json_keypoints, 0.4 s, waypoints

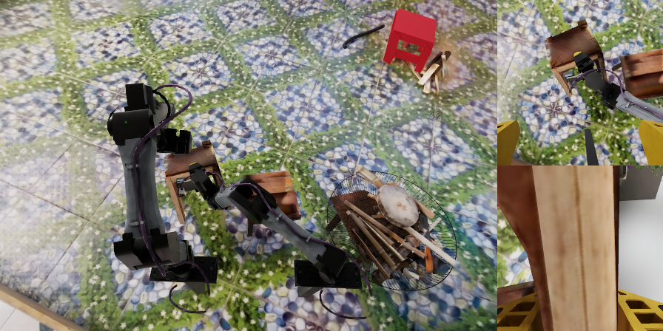R 442 278 309, 79 50 -36, 34 13 93, 41. L 276 270 748, 47 -1 -88, -3 -100 0, 93. Camera -183 43 1398, 52 -1 -85, 3 -100 3
{"right": {"points": [347.4, 217.7, 352.0, 431.9, 273.6, 280.9, 452.5, 281.6, 337.5]}, "left": {"points": [219.2, 271.0, 854.2, 274.2, 213.2, 748.2, 277.7, 326.1, 748.7]}}

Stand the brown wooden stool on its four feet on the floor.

{"right": {"points": [329.5, 215.0, 289.0, 431.6, 274.0, 264.9, 434.2, 274.3, 284.7]}, "left": {"points": [219.1, 271.0, 854.2, 274.1, 213.2, 748.3, 277.7, 326.1, 748.8]}}
